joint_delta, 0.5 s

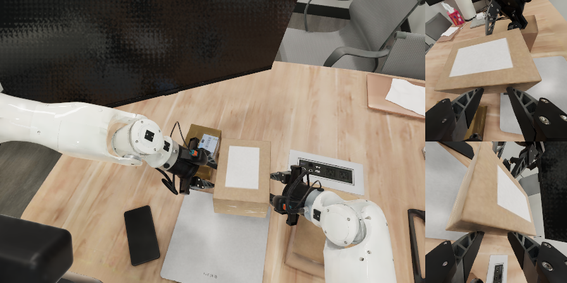R joints -100 -37 100 -103 -10 -25 57, 426 -273 138, 49 61 -62, 71 13 69, 44. L joints -2 -63 23 -101 -68 25 -7, 411 -113 148, 20 -65 -73, -98 -7 -20, 45. Camera 33 -205 839, 57 14 -81, 24 -97 0

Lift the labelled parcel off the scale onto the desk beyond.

R716465354638463465530499 L510412462643492542453501
